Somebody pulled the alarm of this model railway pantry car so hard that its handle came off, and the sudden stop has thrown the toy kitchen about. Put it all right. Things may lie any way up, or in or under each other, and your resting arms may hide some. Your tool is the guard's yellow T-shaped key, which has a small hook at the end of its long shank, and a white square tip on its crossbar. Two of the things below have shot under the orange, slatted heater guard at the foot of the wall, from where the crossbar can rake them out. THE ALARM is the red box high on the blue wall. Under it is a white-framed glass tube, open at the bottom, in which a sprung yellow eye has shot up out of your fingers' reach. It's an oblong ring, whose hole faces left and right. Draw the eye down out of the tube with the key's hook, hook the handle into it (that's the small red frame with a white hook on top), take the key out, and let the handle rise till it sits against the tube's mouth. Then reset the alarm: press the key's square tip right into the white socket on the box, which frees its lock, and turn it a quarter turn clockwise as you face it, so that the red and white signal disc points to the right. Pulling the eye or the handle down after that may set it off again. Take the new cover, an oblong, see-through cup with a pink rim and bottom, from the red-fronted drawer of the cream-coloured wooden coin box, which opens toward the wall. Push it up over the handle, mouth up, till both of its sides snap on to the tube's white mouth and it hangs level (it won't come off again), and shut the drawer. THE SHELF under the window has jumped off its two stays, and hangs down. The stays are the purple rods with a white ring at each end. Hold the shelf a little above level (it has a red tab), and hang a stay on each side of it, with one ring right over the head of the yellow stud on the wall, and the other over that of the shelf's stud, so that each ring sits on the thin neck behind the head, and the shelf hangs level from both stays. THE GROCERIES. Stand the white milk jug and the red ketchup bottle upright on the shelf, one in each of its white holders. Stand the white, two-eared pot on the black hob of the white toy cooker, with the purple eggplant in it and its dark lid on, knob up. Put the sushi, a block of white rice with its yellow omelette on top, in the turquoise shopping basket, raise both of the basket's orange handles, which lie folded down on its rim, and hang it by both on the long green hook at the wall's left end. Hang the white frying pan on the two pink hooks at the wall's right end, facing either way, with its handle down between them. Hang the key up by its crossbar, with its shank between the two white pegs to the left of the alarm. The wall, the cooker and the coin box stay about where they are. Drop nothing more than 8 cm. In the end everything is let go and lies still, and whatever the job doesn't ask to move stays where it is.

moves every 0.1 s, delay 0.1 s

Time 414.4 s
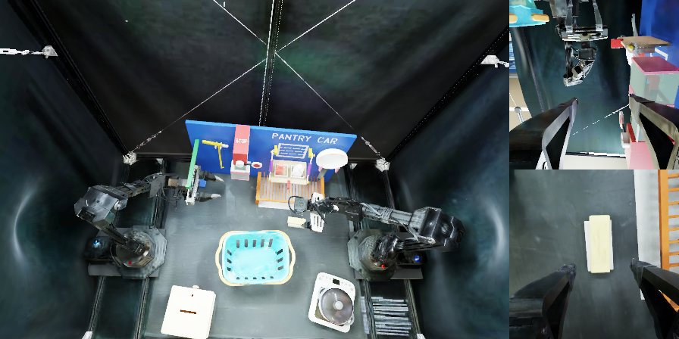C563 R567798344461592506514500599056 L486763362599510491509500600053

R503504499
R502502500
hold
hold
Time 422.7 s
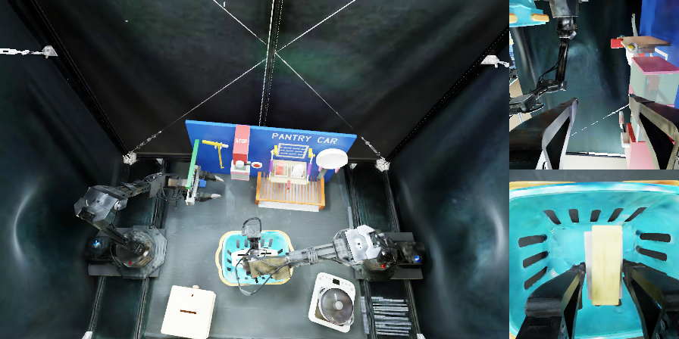C563 R518781306507592538600491504036 L486763362599509491509500600052

R502526500
R502528501500499502490
R502535501
R502528501
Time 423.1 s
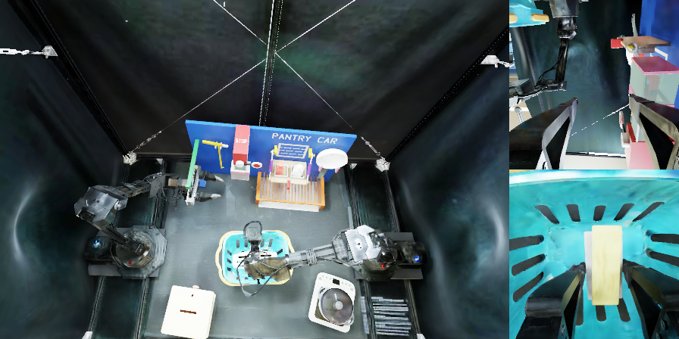C563 R518792305503592538600495504036 L486763362599509491509500600052

R503528501500499501490
R503528501
R502529501501499501490
R503520501
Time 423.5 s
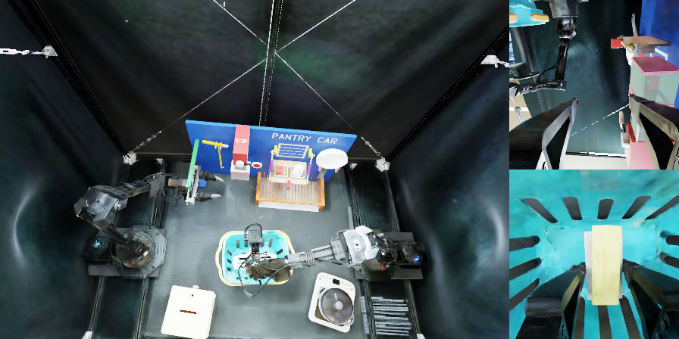C563 R518799305501593538600497504036 L486763362599509491509500600052

R503518501
R504516501
R504516501500500500490
R504514500
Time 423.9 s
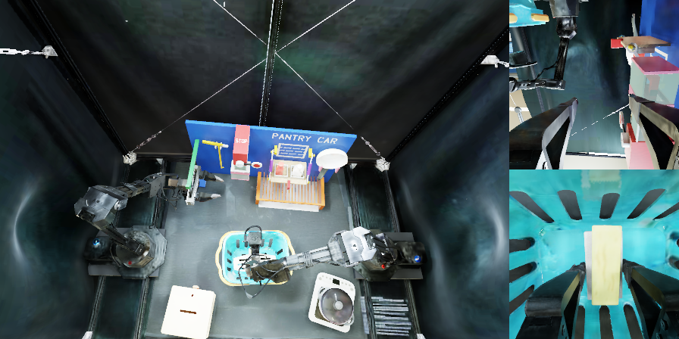C563 R517805305500592538600498504036 L486763362599509491509500600052

R504514501
R504512501
R505512501
R505512501
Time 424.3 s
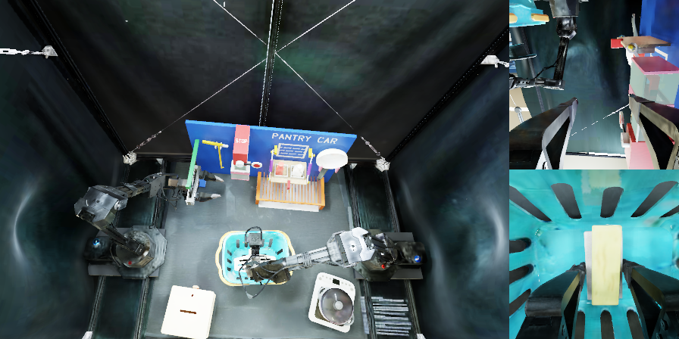C563 R517808305499593538600499504036 L486763362599509491509500600052

R505511501
R504507501
R504505501
R504504501500499499514
